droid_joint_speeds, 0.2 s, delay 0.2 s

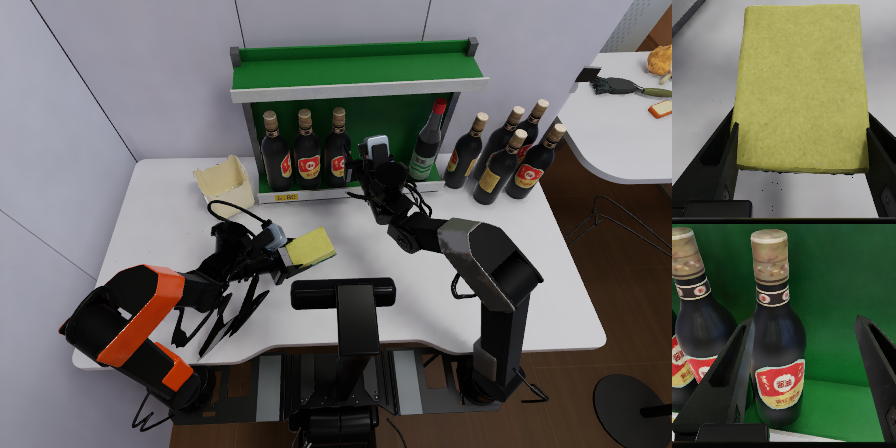R joints 38 113 -66 -47 -24 2, 451 -52 253, 97 25 1, 25 -97 -1, 58. L joints -31 94 -25 -43 -31 14, 260 73 102, 39 -83 -39, -91 -42 0, 63. Camera -131 23 838, 54 -3 -84, -2 -100 2

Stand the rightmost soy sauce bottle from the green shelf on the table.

[-0.02, -0.01, 0.02, 0.00, 0.01, 0.00, 0.37, 0.00, 0.00, 0.00, 0.00, 0.00, 0.00, 0.75]
